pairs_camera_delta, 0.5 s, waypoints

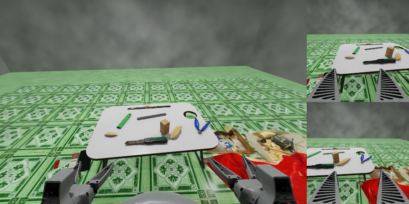R 288 226 483, 0 -17 98, 100 -3 -1, 119. L -226 248 488, 2 -14 99, 100 0 -2, 119. Base. Camera 634, 0 -87 -50

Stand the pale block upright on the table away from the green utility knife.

R: position x=+0 y=+0 z=+0 grip=-1 | L: position x=+0 y=+0 z=+0 | base forward=+25 left=-2 turn_left=-0.7
